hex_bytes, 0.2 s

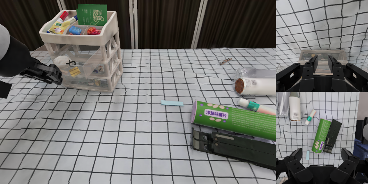R 278 63 254, 0 100 -1, -1 -1 -100, 85. L -238 234 320, 12 84 54, -98 0 22, 26. Camera 378, -2 67 74, 100 3 0

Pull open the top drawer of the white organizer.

8008008008008008000038057FD7FB7FE80C803774
